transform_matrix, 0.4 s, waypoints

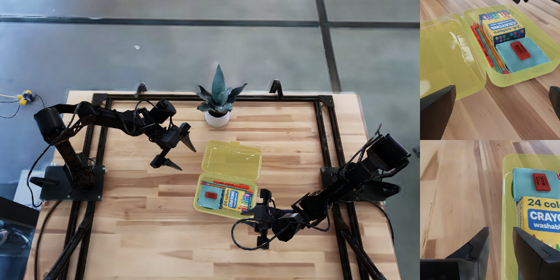R -131 -98 68, 12 83 -55, 99 -14 1, 19. L 68 98 92, -48 -72 -50, -84 54 3, 80. Camera -301 26 1046, 42 -1 -91, 0 -100 1
right matrix: 0.069 0.991 0.117 -0.131 0.546 -0.136 0.827 -0.098 0.835 0.007 -0.550 0.068; gripper: 0.019
left matrix: -0.247 -0.840 -0.483 0.068 -0.431 0.542 -0.722 0.098 0.868 0.030 -0.496 0.092; gripper: 0.080

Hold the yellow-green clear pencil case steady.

right gripper: 0.018
left matrix: -0.259 -0.835 -0.486 0.068 -0.406 0.550 -0.730 0.101 0.877 0.008 -0.481 0.094
